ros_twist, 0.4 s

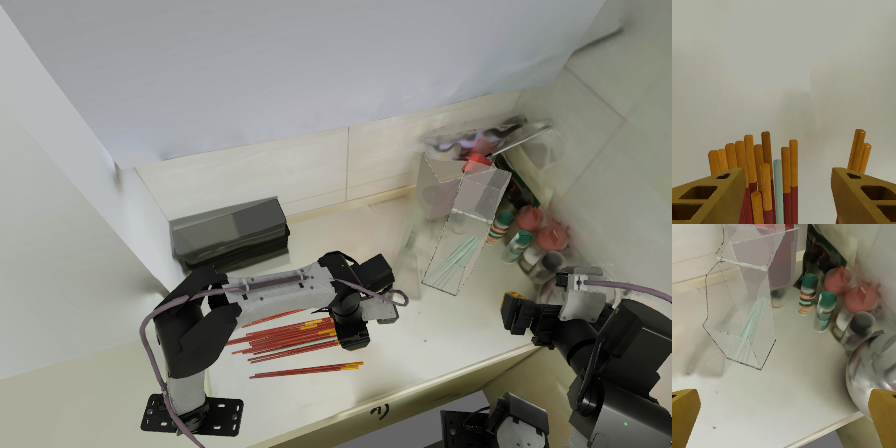R 175 -325 280, 84 0 -54, -1 -100 -1, 94. L 184 -15 55, -4 -17 -98, -96 -26 9, 47. Camera -98 12 875, 56 3 -83, 6 -100 0

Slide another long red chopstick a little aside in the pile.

right_twist: {linear: {x: 0.000, y: 0.000, z: 0.000}, angular: {x: 0.00, y: 0.00, z: 0.00}}
right_gripper: {position: 0.094}
left_twist: {linear: {x: 0.001, y: 0.000, z: -0.002}, angular: {x: 0.00, y: 0.00, z: 0.00}}
left_gripper: {position: 0.047}
